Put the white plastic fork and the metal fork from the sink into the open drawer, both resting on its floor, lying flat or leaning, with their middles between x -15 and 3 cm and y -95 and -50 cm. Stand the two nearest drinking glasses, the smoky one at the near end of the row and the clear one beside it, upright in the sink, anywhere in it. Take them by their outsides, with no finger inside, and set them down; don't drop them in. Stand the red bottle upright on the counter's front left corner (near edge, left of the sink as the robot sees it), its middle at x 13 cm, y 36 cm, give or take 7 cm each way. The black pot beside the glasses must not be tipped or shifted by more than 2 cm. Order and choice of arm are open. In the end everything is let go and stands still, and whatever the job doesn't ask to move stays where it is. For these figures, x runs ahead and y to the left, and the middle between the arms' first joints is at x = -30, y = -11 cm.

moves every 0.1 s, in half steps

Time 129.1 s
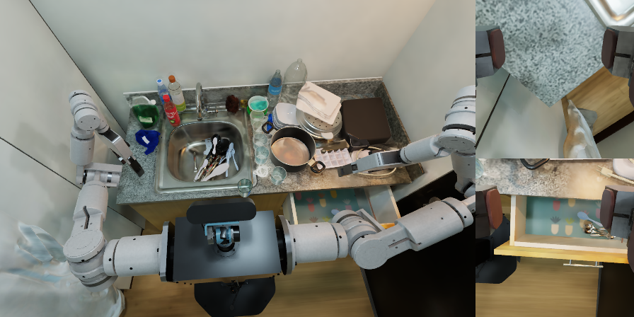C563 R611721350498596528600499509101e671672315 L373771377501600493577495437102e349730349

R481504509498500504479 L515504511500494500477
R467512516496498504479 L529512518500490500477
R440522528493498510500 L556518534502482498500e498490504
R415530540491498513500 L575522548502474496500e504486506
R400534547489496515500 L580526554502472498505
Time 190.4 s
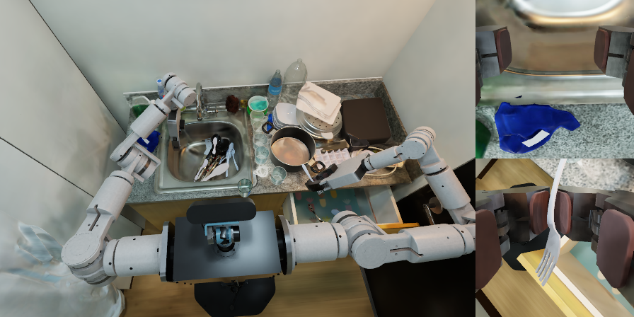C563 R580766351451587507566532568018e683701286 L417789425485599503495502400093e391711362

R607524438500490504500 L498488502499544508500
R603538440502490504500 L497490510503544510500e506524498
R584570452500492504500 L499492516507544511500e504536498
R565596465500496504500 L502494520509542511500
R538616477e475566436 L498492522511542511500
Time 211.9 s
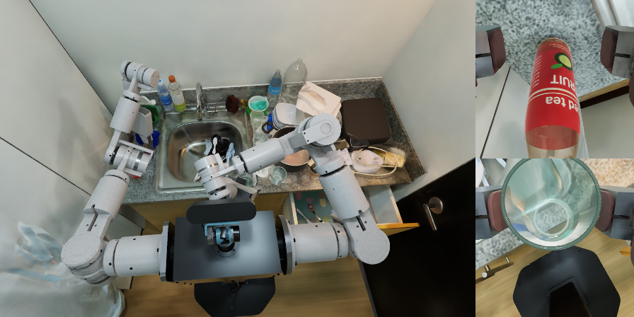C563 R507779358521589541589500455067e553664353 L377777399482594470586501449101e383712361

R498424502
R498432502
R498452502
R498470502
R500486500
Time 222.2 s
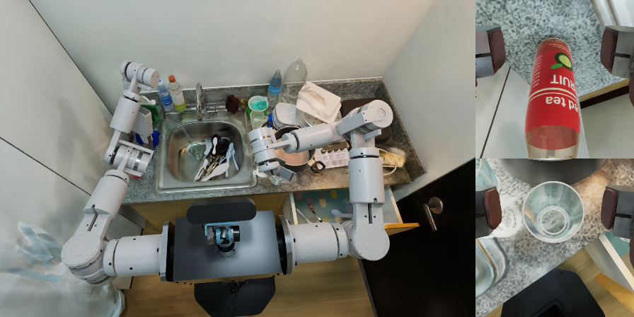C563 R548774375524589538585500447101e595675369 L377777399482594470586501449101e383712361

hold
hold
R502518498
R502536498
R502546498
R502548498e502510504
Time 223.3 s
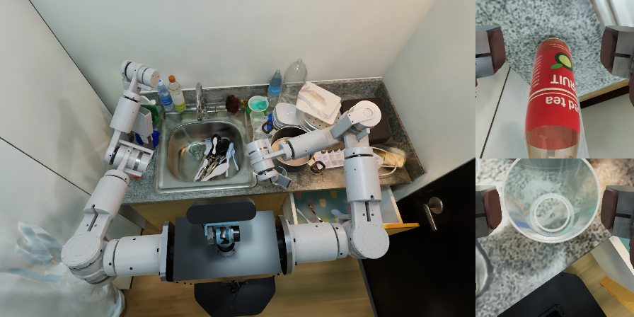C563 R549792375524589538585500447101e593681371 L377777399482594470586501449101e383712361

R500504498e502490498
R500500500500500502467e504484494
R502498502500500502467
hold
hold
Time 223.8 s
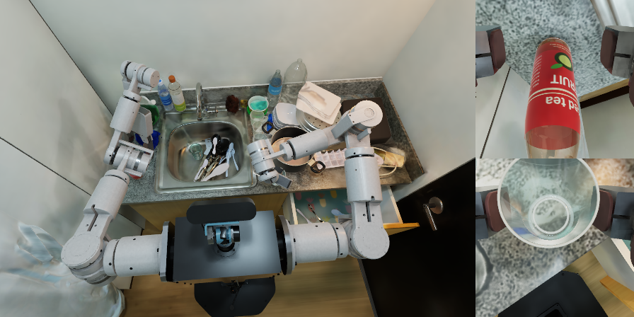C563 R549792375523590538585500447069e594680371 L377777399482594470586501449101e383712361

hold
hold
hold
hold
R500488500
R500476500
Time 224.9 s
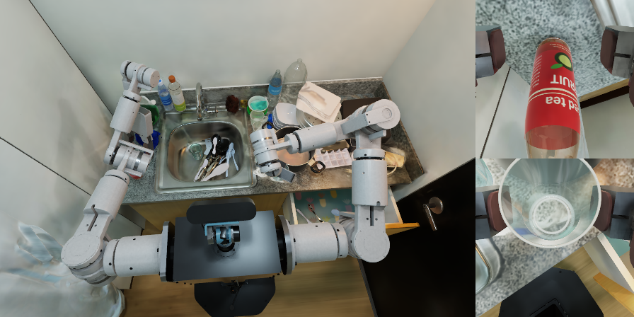C563 R549775374523590537585500447069e597668366 L377777399482594470586501449101e383712361

R498432502
R498452502e506460478
R498468502e503466482
R502484504
hold
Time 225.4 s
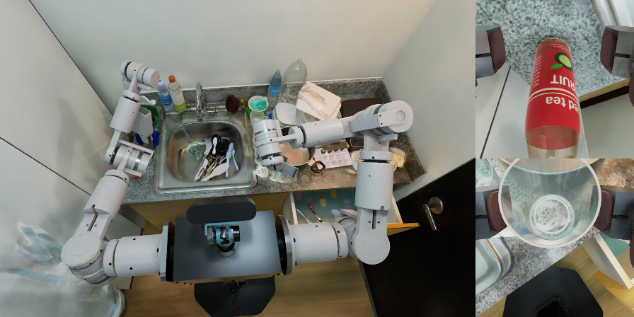C563 R549765375523590538585500447069e599661362 L377777399482594470586501449101e383712361

hold
hold
R482500503502494500500
R465500507502486500500
R437500513500474498500
R414500520500466500500
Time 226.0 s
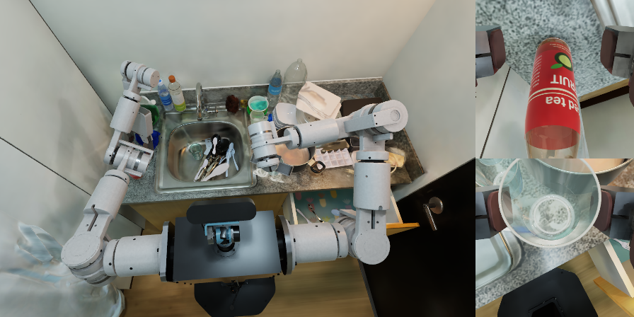C563 R539765378518589542592500461069e594661362 L377777399482594470586501449101e383712361

R394502522502458500500e468498500
R382502525502452500500e466500499
R380502525500452500500
R380502525500452500500
R380502525502452502500
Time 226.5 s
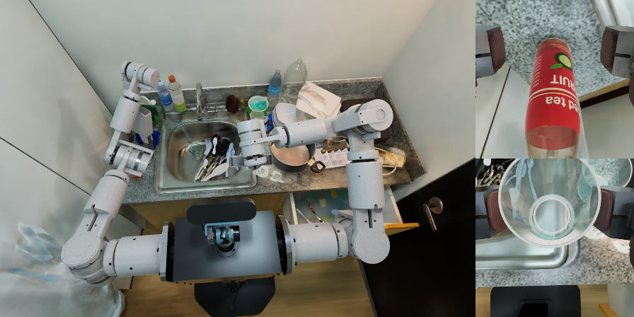C563 R506765385497589546600500507069e586664363 L377777399482594470586501449101e383712361

R380502527502452502500
R380502527500452500500
R380504525500452500500
R380504525500452500500
R380504527500454502500
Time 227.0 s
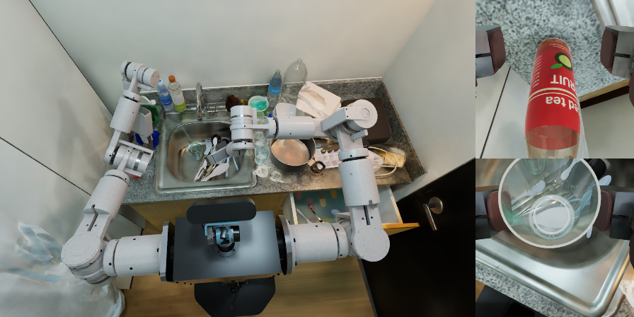C563 R472765393475588541585500553069e580673367 L377777399482594470586501449101e383712361

R380514527500456502500
R382528525500456500500
R394556522500462500500
R406578521498470500500
R423596516498478500500
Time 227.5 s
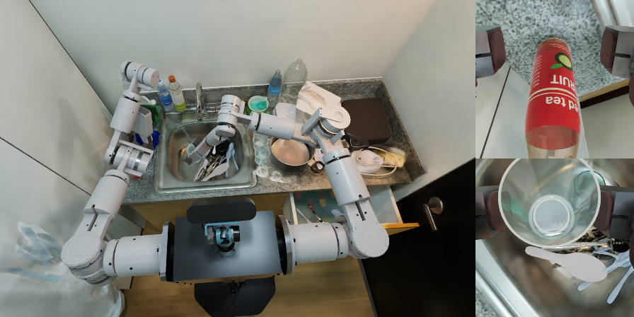C563 R443778400461587530560500580069e568688369 L377777399482594470586501449101e383712361

R439610515498486500500
R449618510498488498500
R453620509498490498500
R461606507498492500500
R470594504498494500500
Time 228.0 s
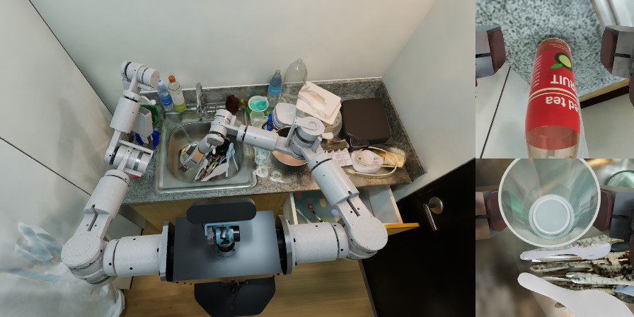C563 R430807404459588525552500586069e558707367 L377777399482594470586501449101e383712361

R482574503
R488558499
R492550499
R494546500498498500500e491542491
R498546498e495544492
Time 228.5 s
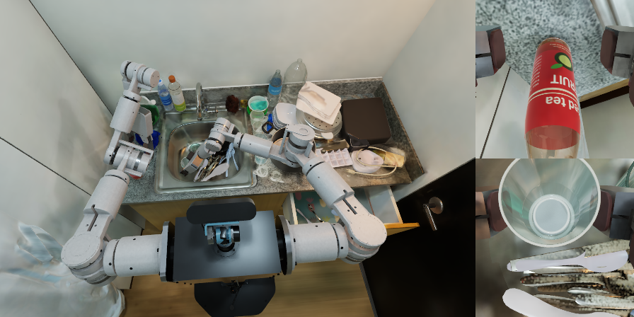C563 R428823405460588524550499586069e554717364 L377777399482594470586501449101e383712361

R496546496
R498540498
R500532498
R500516498
R500504498
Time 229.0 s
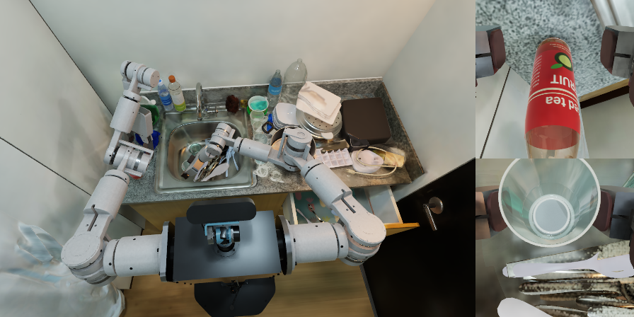C563 R427830404459588523551501586069e553723363 L377777399482594470586501449101e383712361

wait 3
R500502502
R500504500
hold
R500502500
R500504502
R500504500
R500504500e500518496
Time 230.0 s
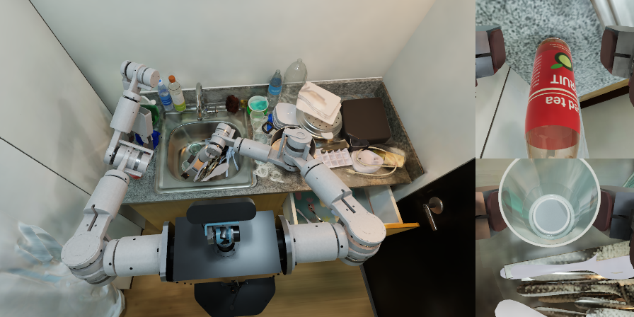C563 R428831405460588524550500586069e553723363 L377777399482594470586501449101e383712361

R500504500e500520496
R498502496
R500502500
R500504502
R500504500
R500504500
R500500500
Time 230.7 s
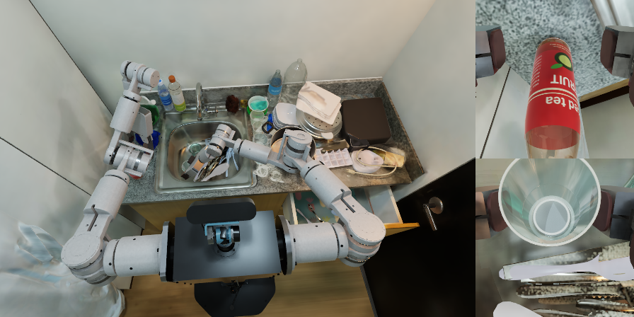C563 R427832405459588524550500586069e553726362 L377777399482594470586501449101e383712361

R500500500
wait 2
R500500500500500500528
R500500500500500500528
R500500500500500500508
hold
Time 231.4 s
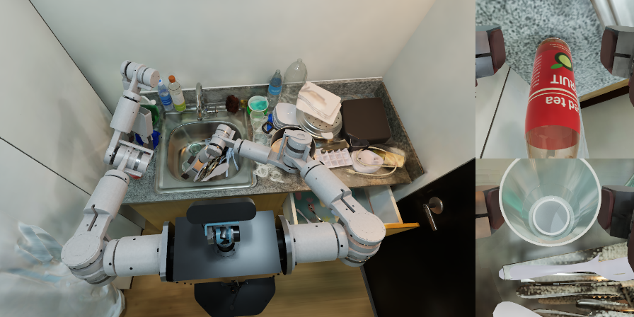C563 R427832405459588524550500586095e554725363 L377777399482594470586501449101e383712361

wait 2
R504480498
R506462496
R510448497
R510438497
R516436497e521480514
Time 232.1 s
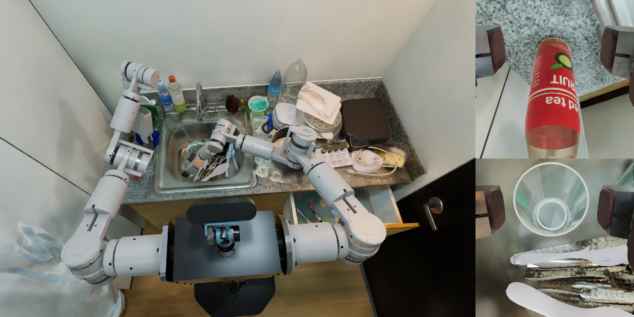C563 R430821403460588523550500587095e557720366 L377777399482594470586501449101e383712361

R522436496e527482514
R540428495
R559418494
R571412495
R577408496
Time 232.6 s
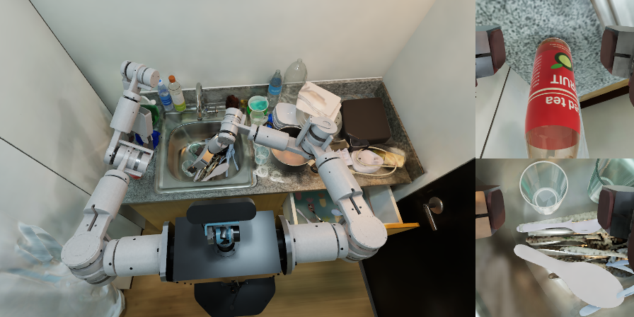C563 R444800400459588523550501587095e571711371 L377777399482594470586501449101e383712361

R576410498
R570416497
R558430496
R546444497
R532462500
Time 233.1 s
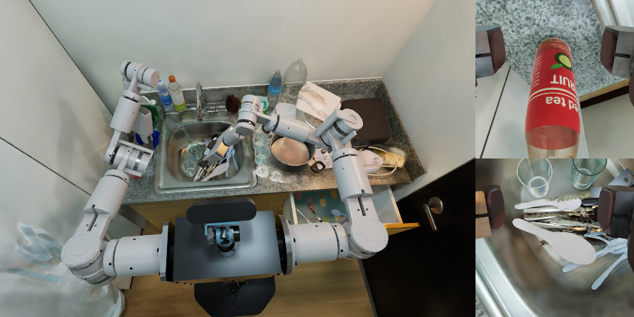C563 R459781398459588523550500587095e585701374 L377777399482594470586501449101e383712361

R522474502
R510488501
hold
hold
hold
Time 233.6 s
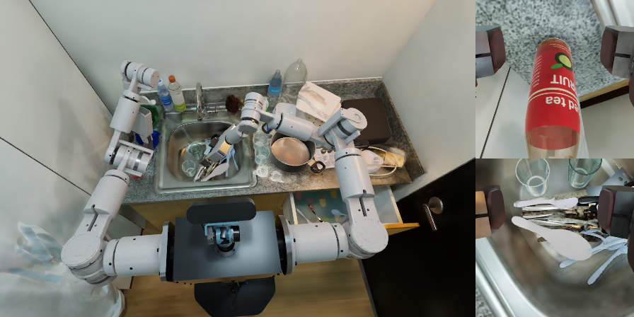C563 R461779399459588523550500586095e587699374 L377777399482594470586501449101e383712361

hold
hold
hold
hold
hold
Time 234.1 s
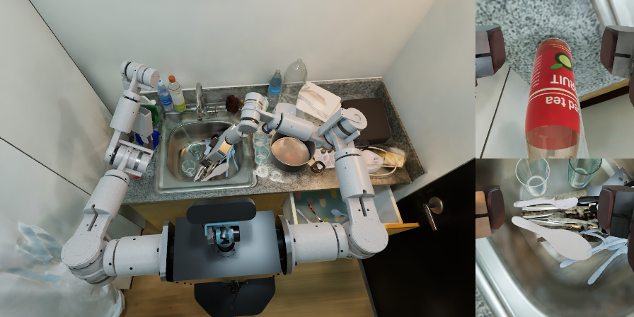C563 R461779399459588523550500586095e587699374 L377777399482594470586501449101e383712361

hold
hold
hold
hold
hold
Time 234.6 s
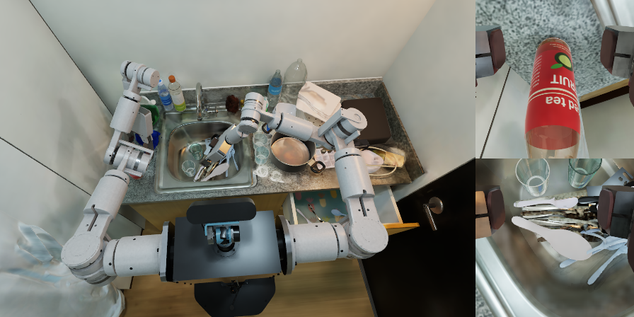C563 R461779399459588523550500586095e587699374 L377777399482594470586501449101e383712361

done
